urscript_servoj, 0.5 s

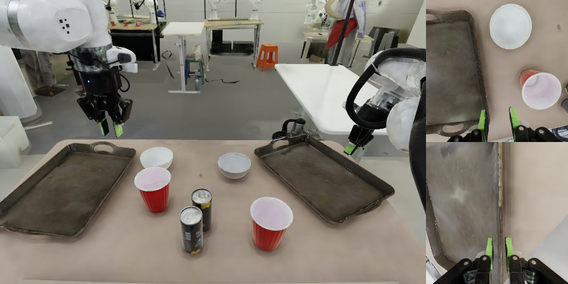R joints -4 47 -25 -65 36 81 -57, 637 -535 56, -25 48 -84, 40 -74 -54, 19. L joints -15 -12 -7 -119 -1 108 -10, 463 232 237, 0 0 -100, -18 -98 0, 30. Camera -90 -35 569, 83 0 -55, 0 -100 1
servoj([-0.0650, 0.8158, -0.4429, -1.1354, 0.6312, 1.4126, -0.9954]) # right
rq_move(197) # right
servoj([-0.2649, -0.2123, -0.1148, -2.0795, -0.0168, 1.8808, -0.1676]) # left
rq_move(163) # left

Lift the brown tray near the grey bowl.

servoj([-0.0304, 0.7861, -0.4439, -1.2418, 0.6252, 1.4849, -1.0178]) # right
rq_move(195) # right
